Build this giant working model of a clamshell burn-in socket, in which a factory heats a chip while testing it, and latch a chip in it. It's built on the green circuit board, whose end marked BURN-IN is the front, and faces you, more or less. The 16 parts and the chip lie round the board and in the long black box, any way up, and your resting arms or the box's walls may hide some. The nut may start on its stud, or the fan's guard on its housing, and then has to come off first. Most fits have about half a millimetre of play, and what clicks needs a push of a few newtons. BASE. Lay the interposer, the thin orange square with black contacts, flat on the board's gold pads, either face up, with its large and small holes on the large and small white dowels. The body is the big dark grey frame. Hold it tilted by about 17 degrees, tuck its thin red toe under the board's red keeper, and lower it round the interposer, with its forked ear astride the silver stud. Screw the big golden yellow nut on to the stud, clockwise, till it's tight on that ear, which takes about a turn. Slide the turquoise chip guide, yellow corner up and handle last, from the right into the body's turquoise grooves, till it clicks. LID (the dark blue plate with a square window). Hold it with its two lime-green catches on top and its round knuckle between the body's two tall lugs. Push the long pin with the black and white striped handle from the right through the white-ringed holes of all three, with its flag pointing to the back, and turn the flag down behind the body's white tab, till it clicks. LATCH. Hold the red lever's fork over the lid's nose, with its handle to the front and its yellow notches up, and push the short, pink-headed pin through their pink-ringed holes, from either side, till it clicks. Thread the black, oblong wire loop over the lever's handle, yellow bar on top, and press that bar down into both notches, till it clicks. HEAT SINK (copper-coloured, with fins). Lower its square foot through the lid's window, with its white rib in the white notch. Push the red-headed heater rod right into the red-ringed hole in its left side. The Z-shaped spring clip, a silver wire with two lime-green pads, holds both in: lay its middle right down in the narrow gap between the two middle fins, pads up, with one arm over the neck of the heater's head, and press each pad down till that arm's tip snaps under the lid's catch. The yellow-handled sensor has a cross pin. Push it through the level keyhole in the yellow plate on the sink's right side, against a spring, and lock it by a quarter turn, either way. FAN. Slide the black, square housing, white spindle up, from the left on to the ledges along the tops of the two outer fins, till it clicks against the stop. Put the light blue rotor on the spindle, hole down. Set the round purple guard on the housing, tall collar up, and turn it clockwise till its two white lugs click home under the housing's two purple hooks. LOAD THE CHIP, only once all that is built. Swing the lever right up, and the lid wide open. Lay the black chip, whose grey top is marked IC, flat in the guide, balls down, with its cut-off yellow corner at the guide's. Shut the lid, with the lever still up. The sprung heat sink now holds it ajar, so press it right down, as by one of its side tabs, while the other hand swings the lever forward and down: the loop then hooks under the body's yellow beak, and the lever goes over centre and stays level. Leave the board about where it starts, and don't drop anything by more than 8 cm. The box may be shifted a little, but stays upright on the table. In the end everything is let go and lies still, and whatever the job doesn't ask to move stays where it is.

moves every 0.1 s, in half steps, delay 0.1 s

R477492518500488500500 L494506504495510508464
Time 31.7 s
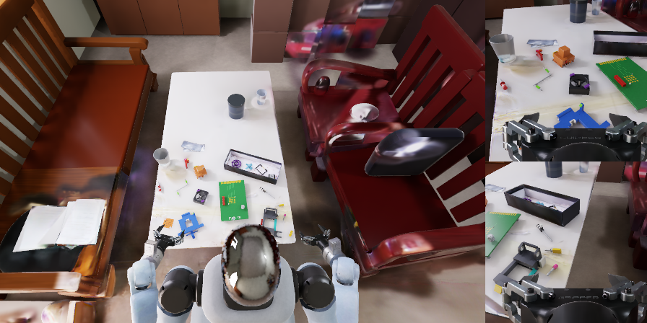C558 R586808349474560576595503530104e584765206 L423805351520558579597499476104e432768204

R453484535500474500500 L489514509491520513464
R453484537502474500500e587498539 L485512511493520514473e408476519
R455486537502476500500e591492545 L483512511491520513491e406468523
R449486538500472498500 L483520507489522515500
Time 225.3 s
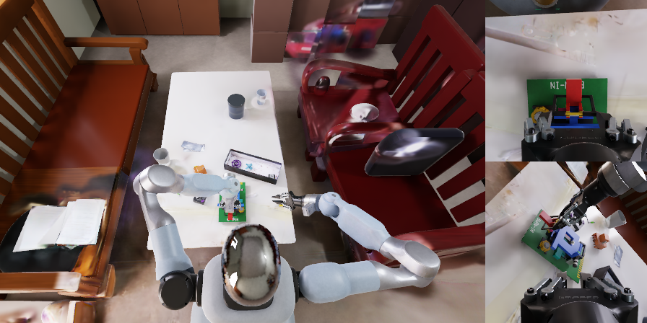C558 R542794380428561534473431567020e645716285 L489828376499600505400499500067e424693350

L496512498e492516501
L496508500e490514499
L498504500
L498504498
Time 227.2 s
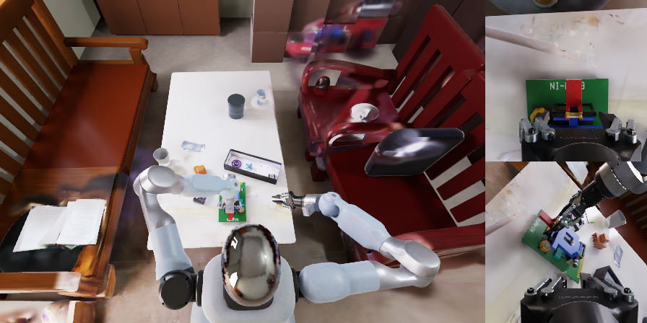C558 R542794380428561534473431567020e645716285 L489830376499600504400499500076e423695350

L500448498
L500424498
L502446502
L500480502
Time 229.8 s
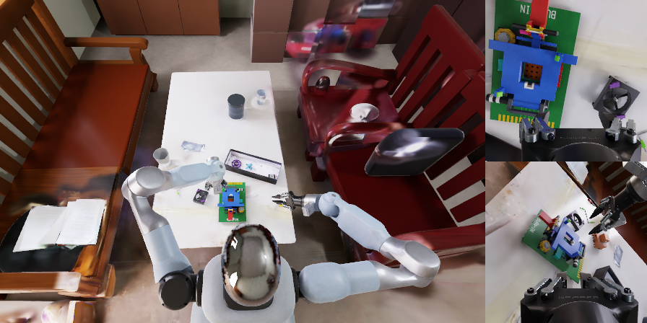C558 R542794380428561534473431567020e645716285 L468822406494598518402498480076e416693346

L455510563508486501500
L471508540504492500500
L471508538504492502500
L466508552506490502500
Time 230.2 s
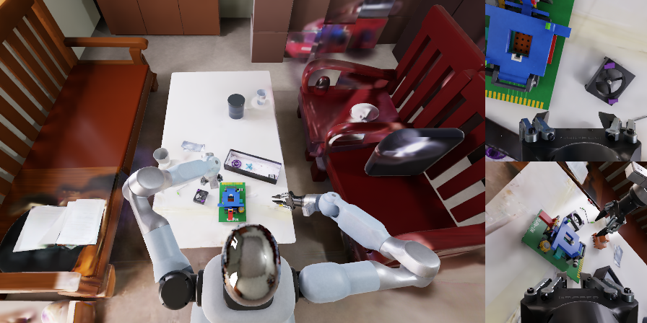C558 R542794380428561534473431567020e645716285 L461823414492598521404498474076e415695346

L457510563508488501500
L471508540506492500500
L471508538506492502500
L466508552506490500500
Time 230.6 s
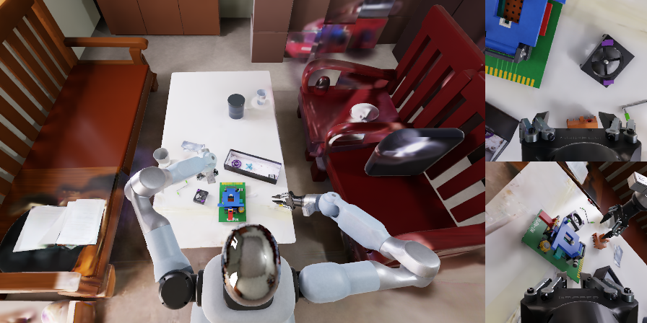C558 R542794380428561534473431567020e645716285 L454824425490596525406498467076e416698348

L459508559508488501500
L469506540506490502500
L477508532504494502500
L481508533504494500500
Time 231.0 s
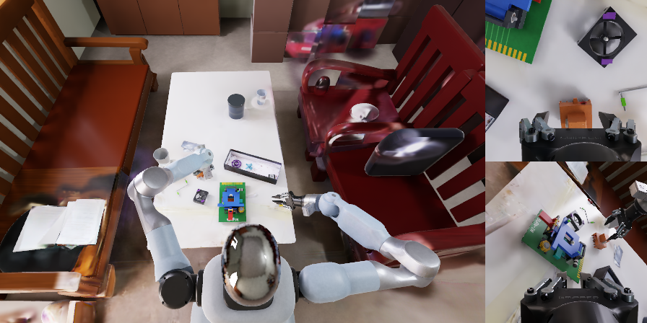C558 R542794380428561534473431567020e645716285 L448825434487595528408499461076e417701349

L480506531504494500500
L484504523504494500500
L489504519
L491506515
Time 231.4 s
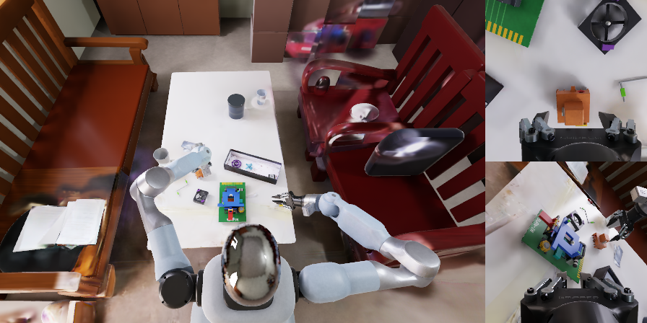C558 R542794380428561534473431567020e645716285 L444825438486594530409500458076e418703350

L493504514502498500500
L495504512
L495504512502498500500
L495504512
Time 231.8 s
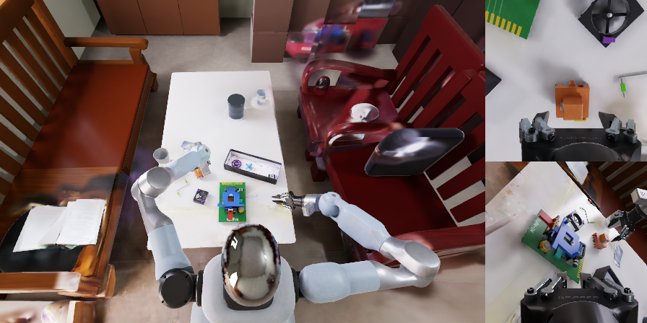C558 R542794380428561534473431567020e645716285 L443826441485594531410500457076e419704350

L495504512502498500500
L498504506
L500504502
hold
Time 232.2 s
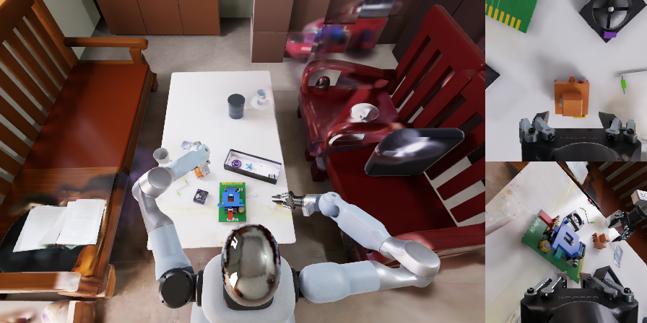C558 R542794380428561534473431567020e645716285 L442826442485594531410500456076e419705350

hold
hold
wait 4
L502526504
L500546506
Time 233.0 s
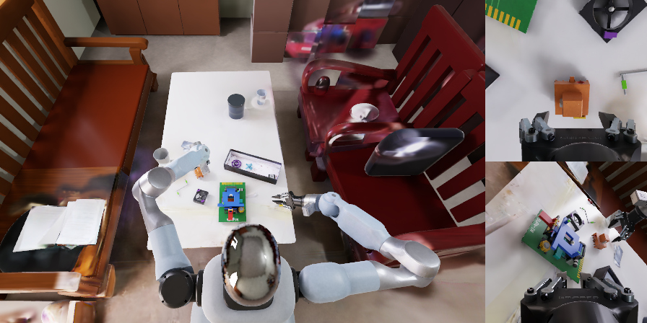C558 R542794380428561534473431567020e645716285 L442827443485594532410501456076e420706351

L498552502
L494540504
L496530506
L498526504
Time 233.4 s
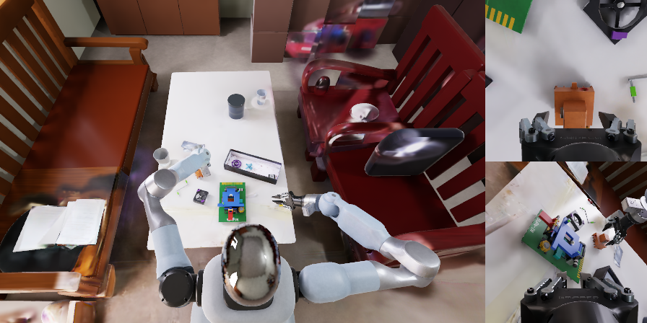C558 R542794380428561534473431567020e645716285 L442835444485594532410501456076e422711352

L498520502
L498514502
L498512502
L498512502
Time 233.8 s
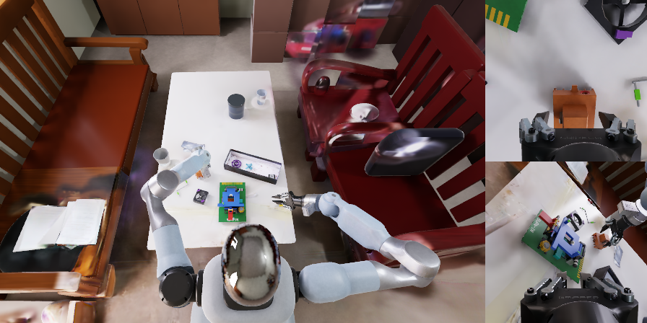C558 R542794380428561534473431567020e645716285 L441839444485594532410501456076e424715353

L498514502
L498512504
L498512504
L498506502498500500460
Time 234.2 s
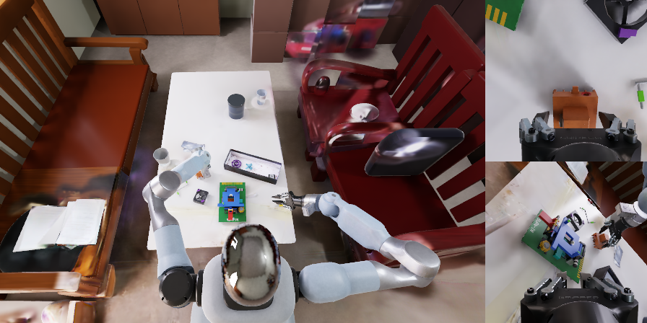C558 R542794380428561534473431567020e645716285 L441842445485594532410501456076e425716353

L498502500498500500460
L500500500500500500460
L500500498500500500460
L500500498500500500460
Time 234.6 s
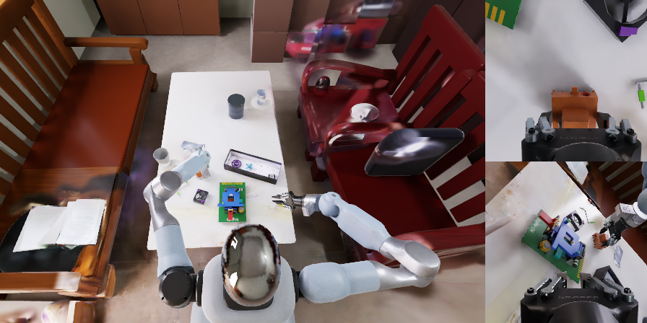C558 R542794380428561534473431567020e645716285 L441842445485594531410500456064e425717353

L500500500500500500460
hold
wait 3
R494500498514494501540 L500470498
R490500495528488502540 L502440498
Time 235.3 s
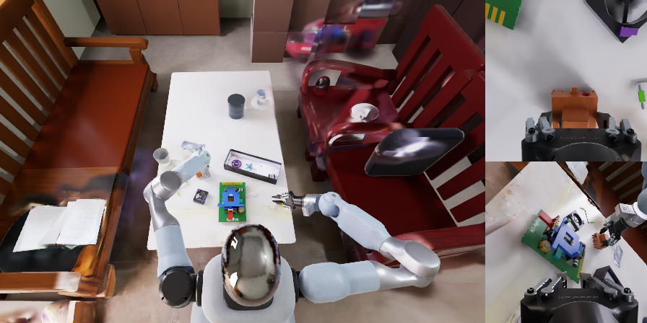C558 R541793381427559535472428563031e645716285 L441841444485594530410500456064e424716353

R493506489518492501540 L502440506
R491506489520492502533 L519452489493496487490
R485502491532488500522 L531460466484490477490
R485506485532486502511 L533460466484486473490
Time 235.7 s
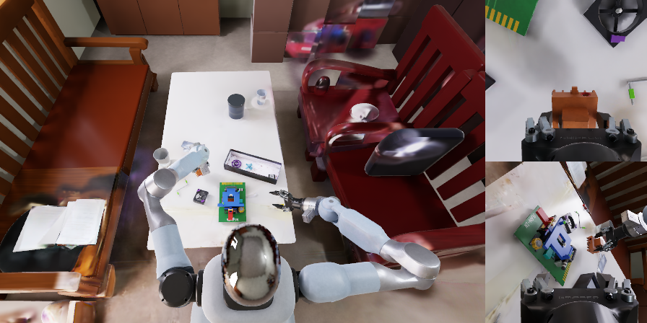C558 R539793380425552540469418548076e645716284 L443832442490596526412503453064e421711352

R483504487532486502500 L537468465482486473490
R487508489532486500500 L539476459480486472490
R489508491532486500500 L535476463482484471490
R490508493532488502500 L531476462482484471490
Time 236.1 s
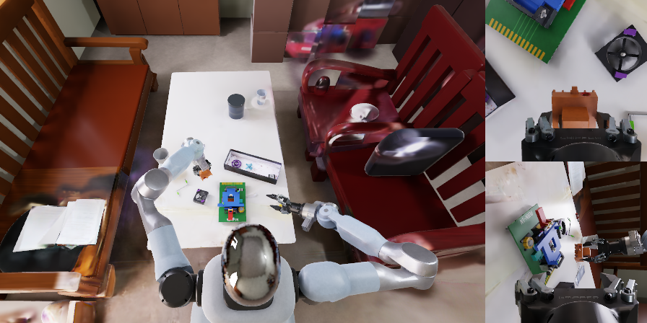C558 R535793377418538543466408518083e645717285 L452826431510599510420514442064e415709349

R490508493532488502500 L531478460482486473490
R489510491532488500500 L535480461482486473490
R490510493534488501500 L535482459482486473490
R488510493534488501500 L535482459480486472490
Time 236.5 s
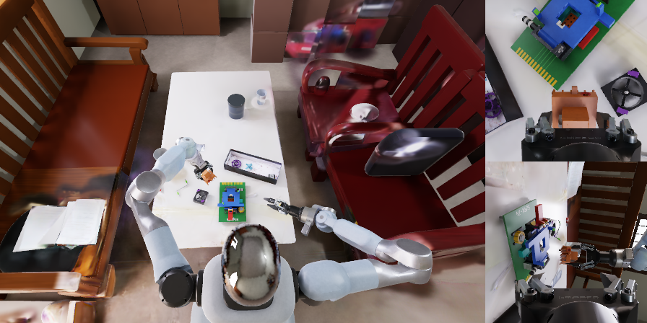C558 R532793375414527544467406494083e644719289 L459822423527596500429520433064e411710347

R490510493534488501500e494526522 L537482457480486470490e467528481
R488508493534486501500e495528520 L535482459482484471490e465532479
R490508497534488501500 L535482457480484470490
R490506497534488501500 L538480455480486470490
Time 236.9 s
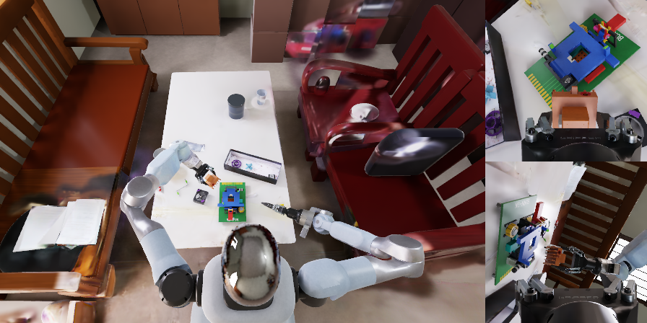C558 R528793373409515540471411466083e643723294 L466818414547588490442523422064e404715343

R490506495534488501500 L538480455480486470490
R490508495534488501500 L534482454480486472490
R490508495534486501500 L538484455480486472490
R490508495534486501500 L538482453480486472490
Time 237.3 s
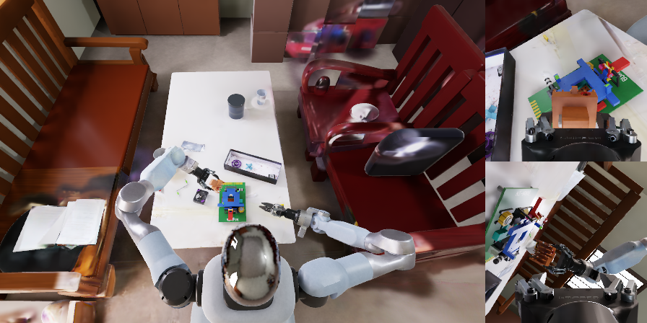C558 R525793372406504533477422442083e641728301 L474813405566574484455522413064e399719339

R490508499534488501500 L536482453480486472490
R488506497534488501500 L536482453480488470490
R488506497536488501500 L536482453480488470490
R490506497536488501500e485532517 L536482453480486472490
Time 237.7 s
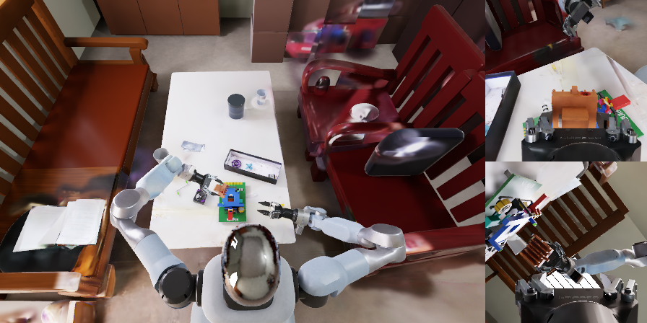C558 R522794370403494522486443419083e637733308 L482808395583553482470516406064e393725333

R490506497534488501500e485534513 L538482453478486472490
R490504499534488501500 L538480451478486470490
R488504497536486501500 L536482451480486470490
R488504497536488501500 L536482453480486470490e485512481
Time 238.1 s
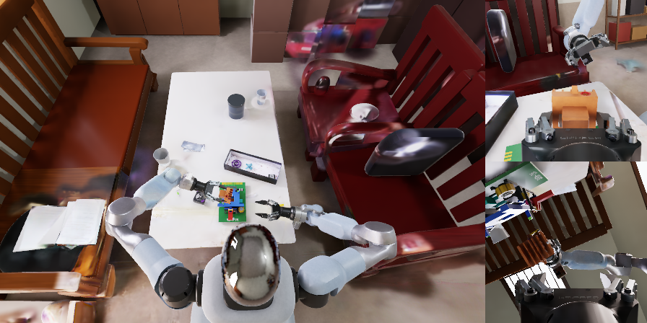C558 R518794368401489509496465406083e634739311 L489804386593533486483506402064e389730328

R488506499536488501500e486536505 L538480453480488470490e489508485
R494504500520492500500e493534491 L534486448480488474490
R503502508 L534484450478486472490
R506504502 L521492465487494483490
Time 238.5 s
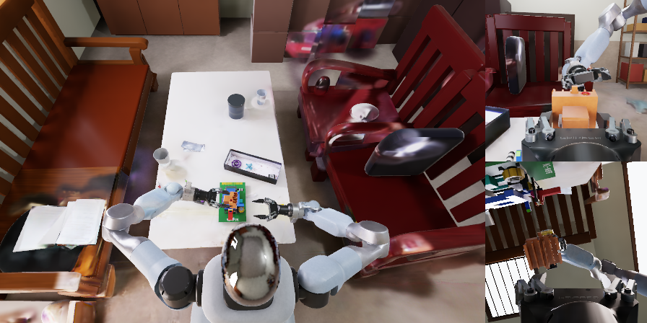C558 R516794367401488501501480402083e631744313 L496799379599514492492496400064e386732324

R504502502 L520492471489494485490e502500502
R504502502e503516482 L522482476489490481490e502496504
R502502502e504520480 L523492464487494485490
R502500504 L516494479493496491490
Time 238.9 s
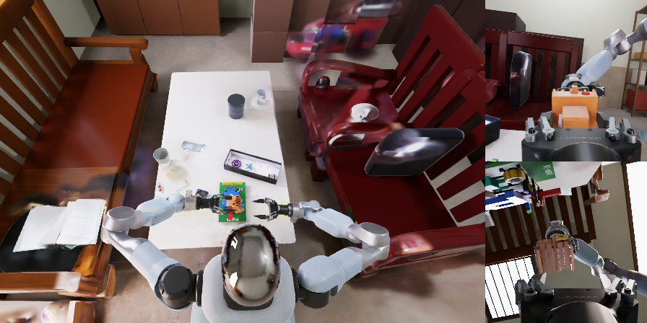C558 R517795367401488501501480402083e632745311 L500797373600500497498488401064e386734323

L511496485495496492490
L511494487493496489490
Re502518480 L511494485493496491490e506500506
Re502522478 L509492489495496492490e505494508
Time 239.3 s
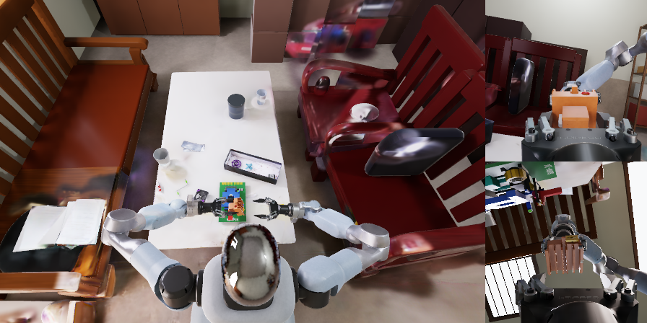C558 R517795367401488501501480402083e632746310 L502796370600494501500483402064e386736322

L509494489496498494490
L509494489496500494490
L509494491496498494490
L511494489496498494490
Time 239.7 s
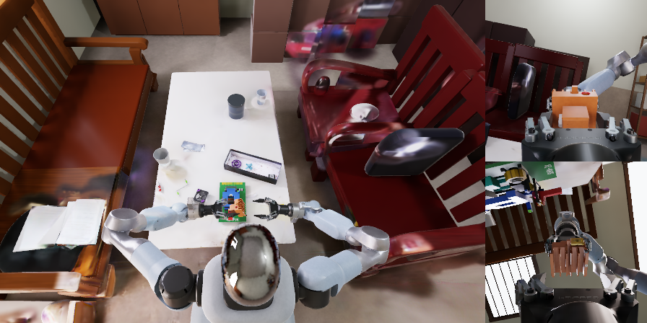C558 R517795368401488501501480402083e632748308 L503795368599490503501480402064e386736323

Re501518482 L506494494
Re501516484 L502498498
hold
Le504494506
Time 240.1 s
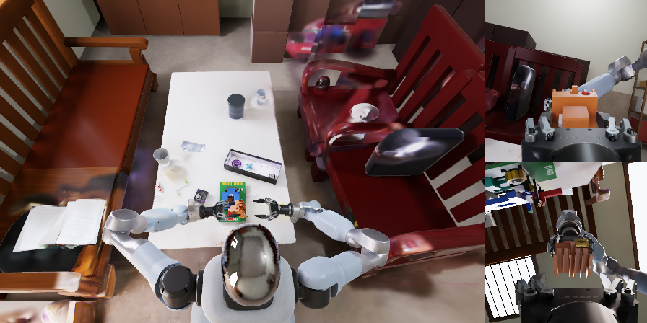C558 R517795367401488501501480402083e632750307 L504794367599488504501478402064e386736323

L502496502e504494506
hold
hold
hold
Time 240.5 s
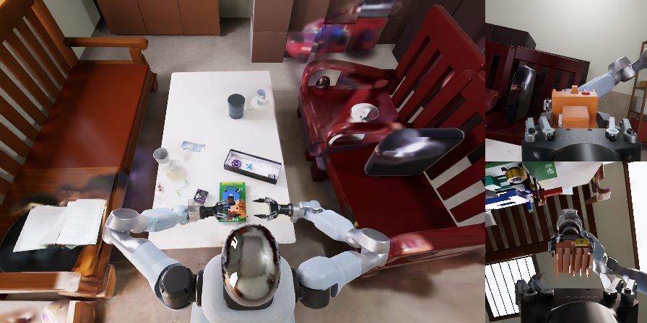C558 R517795368401488502501480402083e632750307 L504794367599487504501478402064e386736323

hold
hold
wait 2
R480498498500502502500
R464496497
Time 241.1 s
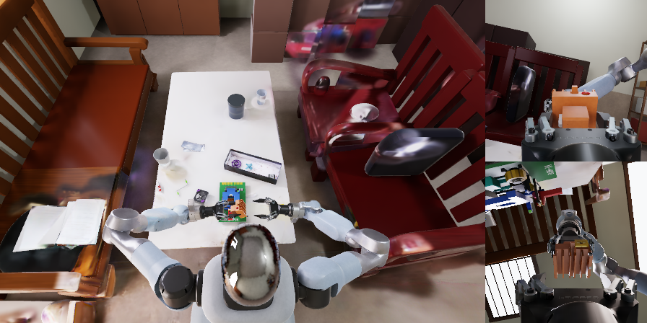C558 R516795368401488503500480402083e631751306 L504794367599487504501479402064e387736323

R460490493502502502500
R470492496e493520491
R474494496e493524491
R478494500
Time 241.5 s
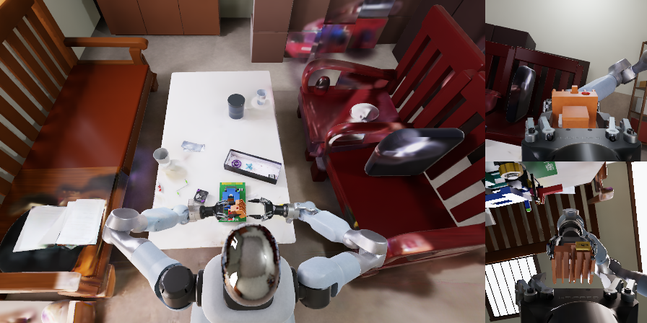C558 R510794367401488503499481402083e630753306 L504794367599487504501479402064e387736323

R486494499
R490496499
R488496499
R486496499e492518493
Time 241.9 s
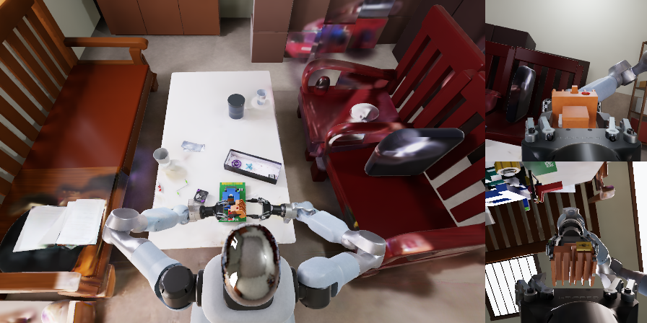C558 R507794367401487503499481402083e630755306 L504794367599487504501479402064e387736323

R486496499e493520491
R488494501
R490496499
R494496500500500502460
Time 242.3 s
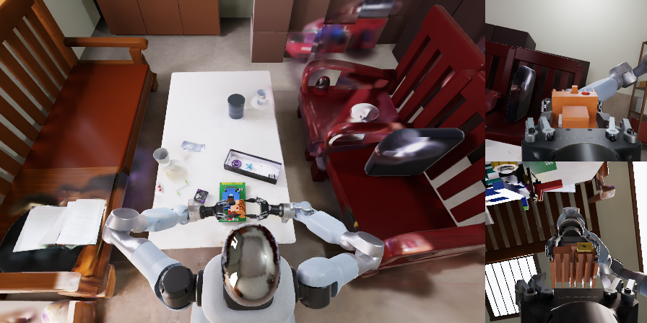C558 R505793368401487503499481402083e629757305 L504794367599487504501479402064e387736323

R498498500500500502460
R500498500500500502460
R500498500500500500460
R500498500500500500460
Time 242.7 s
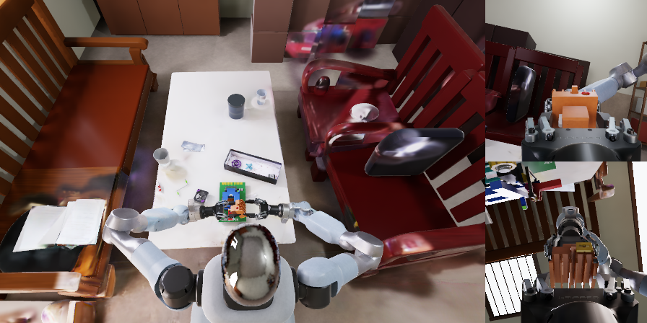C558 R504793367401487503500481402070e628758305 L504794367599487504501478402064e387736323

R500498500500500500460
hold
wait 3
L500500500500500500515
L500500500500500500515
